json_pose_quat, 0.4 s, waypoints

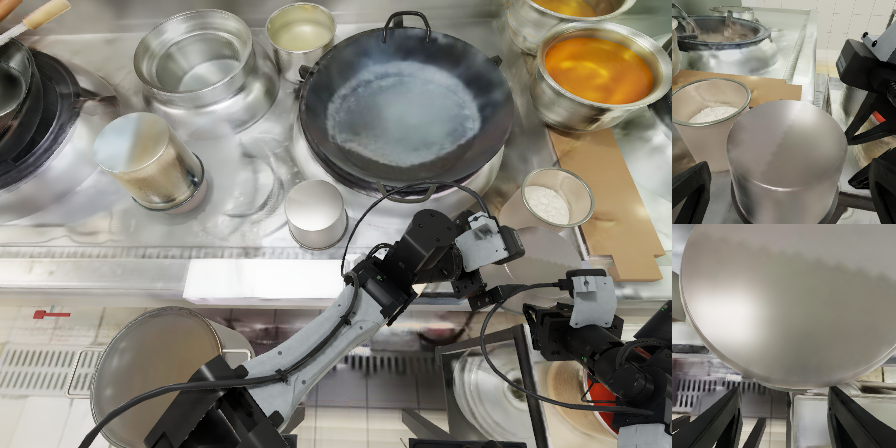R 252 -324 146, 62 4 -79, 5 -100 -1, 54. L 321 -244 214, 15 -96 -23, -98 -17 5, 96. Camera 152 -2 709, 42 5 -91, 2 -100 -5
{"right": {"position": [0.252, -0.324, 0.146], "rotation": [0.013, -0.945, -0.023, -0.327], "gripper": 0.054}, "left": {"position": [0.321, -0.244, 0.214], "rotation": [0.414, 0.610, -0.494, 0.461], "gripper": 0.096}}

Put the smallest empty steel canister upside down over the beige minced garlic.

{"right": {"position": [0.240, -0.351, 0.180], "rotation": [0.047, -0.923, -0.116, -0.363], "gripper": 0.071}, "left": {"position": [0.315, -0.242, 0.190], "rotation": [0.387, 0.632, -0.488, 0.462]}}
